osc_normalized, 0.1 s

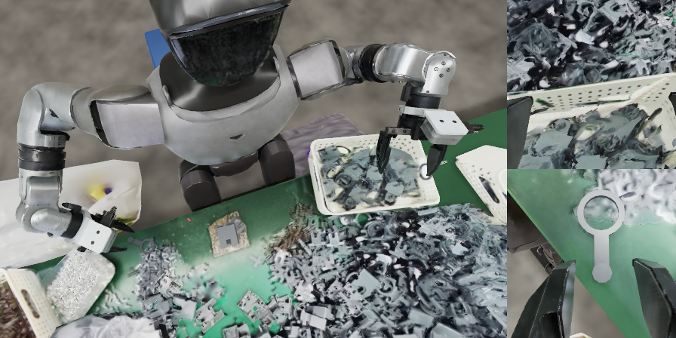R 101 -292 28, 36 45 -82, 77 -64 -1, 34. L 169 271 175, 74 -33 -58, -38 -93 4, 81. Camera 211 -34 668, -26 9 -96, 32 95 0

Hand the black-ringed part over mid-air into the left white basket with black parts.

[-0.005, 0.000, -0.020, 0.000, 0.000, 0.000, 0.18, 0.000, 0.000, 0.000, 0.000, 0.000, 0.000, -1.00]
